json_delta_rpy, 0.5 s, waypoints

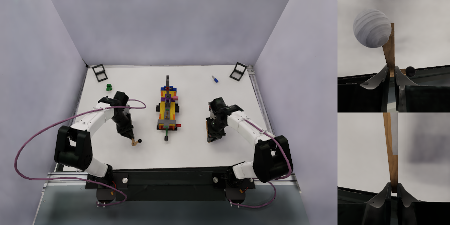R 193 -207 64, 11 19 -98, 5 -98 -18, 9. L 207 195 77, 0 -23 -97, 23 -95 22, 10. Camera -184 -1 961, 51 1 -86, 0 -100 -1

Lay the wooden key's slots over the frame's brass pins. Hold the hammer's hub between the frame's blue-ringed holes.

{"right": {"position": {"x": 18.2, "y": 19.0, "z": 3.7}, "rotation": {"roll": 7.4, "pitch": -16.8, "yaw": 19.3}, "grip": 0.00}, "left": {"position": {"x": 41.8, "y": -26.1, "z": 27.5}, "rotation": {"roll": -6.0, "pitch": -20.6, "yaw": -18.6}, "grip": 0.00}}
